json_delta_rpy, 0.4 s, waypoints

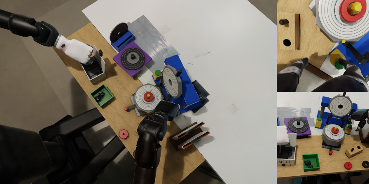R 545 -125 128, 0 0 -100, 82 57 0, 51, tips -19 75 183, -19 140 191, -27 87 128, -44 92 126, -64 97 121. L 399 266 124, 34 16 -93, 34 -94 -4, 3, tips -2 111 161, -3 143 166, 13 111 115, 30 104 112, 46 110 111. Camera 399 -187 917, 13 24 -96, 85 -52 -1

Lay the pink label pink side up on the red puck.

{"right": {"position": {"x": -45.9, "y": -54.3, "z": 0.0}, "rotation": {"roll": -0.1, "pitch": -0.2, "yaw": 0.0}, "grip": 0.57, "thumb": {"thumb_x": 0.0, "thumb_y": 0.8, "thumb_z": -0.1}, "index": {"index_x": -0.1, "index_y": -0.8, "index_z": 0.1}}, "left": {"position": {"x": -4.2, "y": -68.6, "z": 66.2}, "rotation": {"roll": 8.4, "pitch": -14.8, "yaw": -15.2}, "grip": 0.00}}
